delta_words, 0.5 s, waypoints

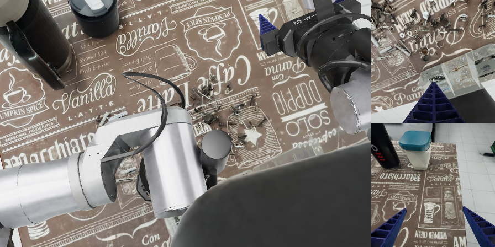R 182 768 359, -31 57 76, 92 -3 39, 103. L -12 826 32, 2 100 -6, 100 -2 -5, 1. Camera 896, 0 98 19, 100 0 0

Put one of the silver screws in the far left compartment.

L down 5 near 14 tipnear 1 cw 4 close 1
